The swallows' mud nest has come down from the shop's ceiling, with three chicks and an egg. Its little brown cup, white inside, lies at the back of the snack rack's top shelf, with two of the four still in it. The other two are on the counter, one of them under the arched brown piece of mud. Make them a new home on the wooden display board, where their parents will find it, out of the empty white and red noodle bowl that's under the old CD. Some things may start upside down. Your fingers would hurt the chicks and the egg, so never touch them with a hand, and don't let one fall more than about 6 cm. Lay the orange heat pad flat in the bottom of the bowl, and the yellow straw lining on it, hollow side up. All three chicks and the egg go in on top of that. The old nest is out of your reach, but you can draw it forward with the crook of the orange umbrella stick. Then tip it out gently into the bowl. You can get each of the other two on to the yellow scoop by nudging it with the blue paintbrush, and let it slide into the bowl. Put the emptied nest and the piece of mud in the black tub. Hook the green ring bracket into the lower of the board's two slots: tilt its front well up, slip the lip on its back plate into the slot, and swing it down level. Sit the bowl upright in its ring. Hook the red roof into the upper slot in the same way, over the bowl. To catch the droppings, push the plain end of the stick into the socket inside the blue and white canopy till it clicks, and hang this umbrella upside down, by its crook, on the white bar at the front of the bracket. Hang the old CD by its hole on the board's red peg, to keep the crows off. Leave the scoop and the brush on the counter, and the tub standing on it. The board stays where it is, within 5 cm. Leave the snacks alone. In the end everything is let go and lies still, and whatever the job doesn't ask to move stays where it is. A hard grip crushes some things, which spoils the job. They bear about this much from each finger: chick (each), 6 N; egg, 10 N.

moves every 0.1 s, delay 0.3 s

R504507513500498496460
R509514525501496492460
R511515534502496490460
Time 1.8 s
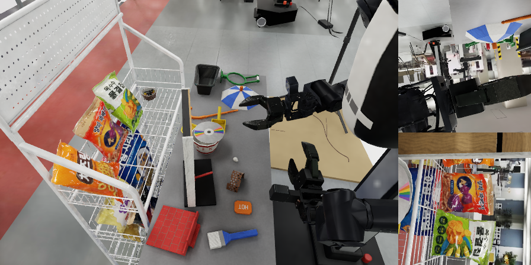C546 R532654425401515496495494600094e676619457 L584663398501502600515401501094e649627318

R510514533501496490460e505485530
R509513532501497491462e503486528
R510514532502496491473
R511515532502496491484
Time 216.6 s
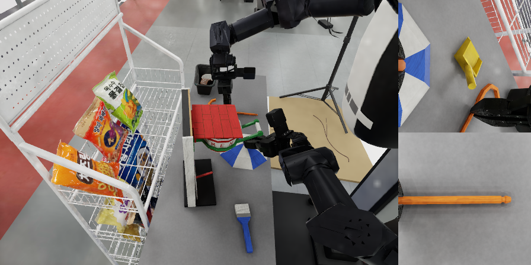C546 R534690472517599497485499401008e582584488 L544676415451558565580500560015e580608290

R497472498495503501493 L508475502508506516490
R493470494489507502493 L512483502507507515490
R491478495486510503493 L512486502507507515490
R490486495485510503493 L510487501508506515490e515506494
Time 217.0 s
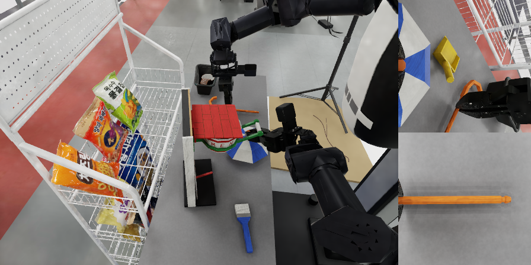C546 R535683471517598494483497401008e583583490 L546664417447544573583509556015e581607287

R492492495485510502493 L511487501508506515490e514507496
R492494495485510502493 L510488501507506515490
R492495495485511502493 L509486502507506515490
R492495494485511502493 L510487502508506515490
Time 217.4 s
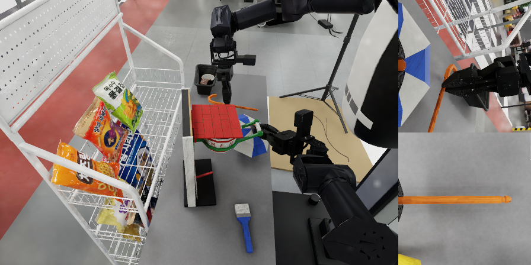C546 R531677468512595471470476408009e585581493 L551658418447523582584522549015e585608285

R493494494485510502493 L510485503508506516490
R494494493485510502493e500500500 L510487503507506516490
R494493493486511502493e502501502 L509485504508507516490
R496494495487510502493 L509485504508507515490
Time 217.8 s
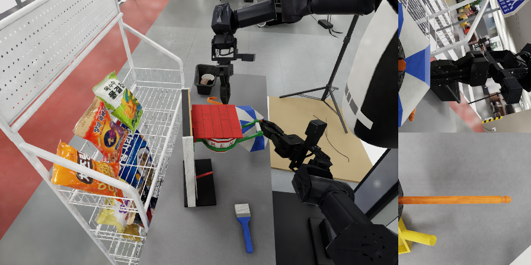C546 R528674465503586450459455421009e585582493 L555652418452502588582536544015e587610286

R497492494485510502493 L508485503508506516490e501509511
R499490491485510502493 L508483504508506516490e500509513
R499486487485511502493e523508516 L506484503508505516490
R503485486485510502493 L507483503509506516490
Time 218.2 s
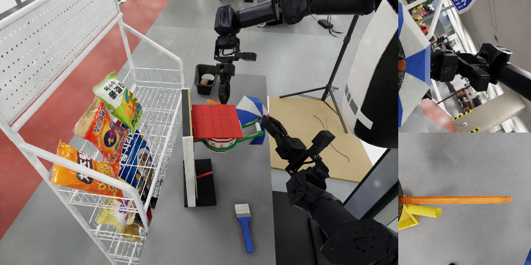C546 R526671461492573432450438439009e587583494 L561647419463483591577549541015e586613290

R510487485488507501493 L504485503507505513490
R510486484491506501493 L500488503505503509490
R509486486493504501493 L500490502504502507490
R508489487493502501493 L500492502503502506490
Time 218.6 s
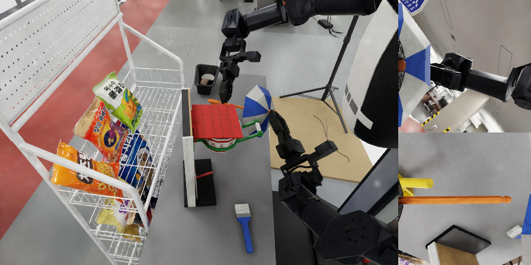C546 R526665456479558421445426461009e595586499 L565642420475467591569560540015e585615295

R504492491495502501493 L499492502502501504490
R502493495497502501493 L497493502
R502493494497502501493 L497494501
R502493493497502500493 L497495501
